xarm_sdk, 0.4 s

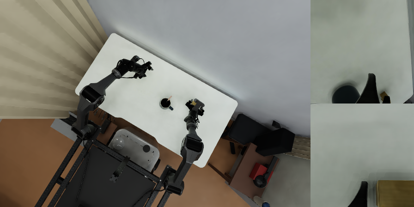R 527 -246 44, 68 -7 -73, -10 -100 0, 84. L 524 170 191, 33 -36 -87, 82 -35 46, 59. Camera 277 -26 1189, 8 5 -100, 50 -87 0
right.set_servo_cartesian([526.6, -245.7, 44.1, -179.7, -43.1, -5.9])
right.set_gripper_position(718)
left.set_servo_cartesian([523.8, 169.7, 191.2, 152.1, 10.3, 61.4])
left.set_gripper_position(506)

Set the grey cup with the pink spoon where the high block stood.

right.set_servo_cartesian([511.8, -236.1, 79.1, -180.7, -43.1, -1.7])
right.set_gripper_position(724)
left.set_servo_cartesian([523.6, 169.6, 190.9, 152.1, 10.5, 61.4])
left.set_gripper_position(513)
